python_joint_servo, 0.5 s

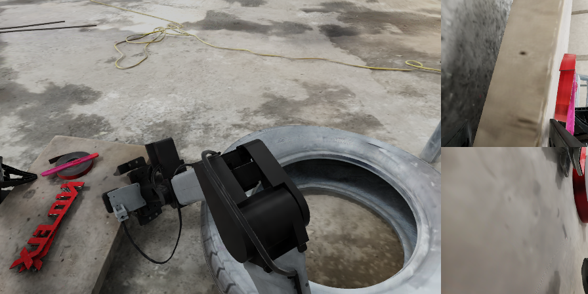R joints 42 125 82 9 -26 -92, 376 214 89, 25 82 -51, 39 40 83, 98. L joints 54 138 104 -79 67 32, 359 463 84, 66 -66 -35, 16 -34 93, 58. Camera -126 -109 630, 79 15 -59, 18 -98 0
right.servo_j([0.741, 2.189, 1.426, 0.158, -0.456, -1.604])
right.gripper.move(0.098)
left.servo_j([0.945, 2.412, 1.816, -1.374, 1.175, 0.558])
left.gripper.move(0.058)

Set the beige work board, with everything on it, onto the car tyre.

right.servo_j([0.693, 2.068, 1.425, 0.210, -0.518, -1.413])
right.gripper.move(0.096)
left.servo_j([0.835, 2.292, 1.859, -1.396, 1.201, 0.236])
left.gripper.move(0.051)
